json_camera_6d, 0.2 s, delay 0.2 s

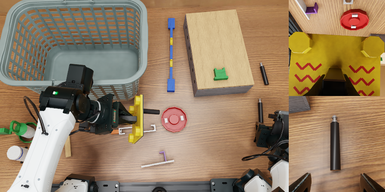R 423 104 853, 11 -42 90, 99 11 -7, 54. L -47 68 706, 73 25 64, -3 -92 38, 17. Camera 895, -4 -34 -94
{"right": {"position": [0.423, 0.104, 0.853], "rotation": [0.070, -0.902, -0.427, 0.992, 0.109, -0.067], "gripper": 0.054}, "left": {"position": [-0.047, 0.068, 0.706], "rotation": [-0.686, 0.296, 0.665, -0.026, -0.923, 0.385], "gripper": 0.017}}

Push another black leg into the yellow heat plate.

{"right": {"position": [0.424, 0.101, 0.858], "rotation": [0.066, -0.901, -0.430, 0.992, 0.106, -0.070], "gripper": 0.055}, "left": {"position": [-0.047, 0.068, 0.706], "rotation": [-0.687, 0.296, 0.664, -0.026, -0.923, 0.385], "gripper": 0.000}}
